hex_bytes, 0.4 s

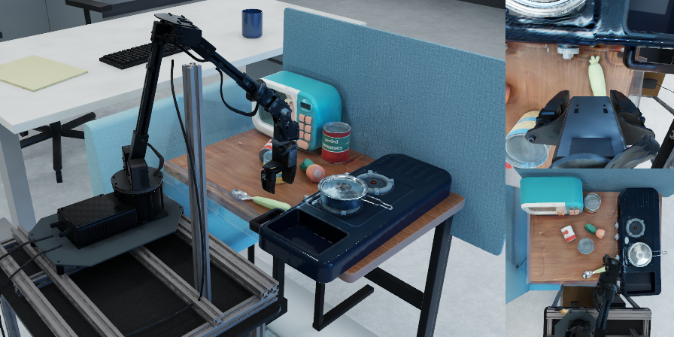R 55 637 1107, -1 100 -7, -66 -6 -75, 51. Camera 693, 0 48 88, 100 0 0

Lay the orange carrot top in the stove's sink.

81D5656BD76489D98C02A
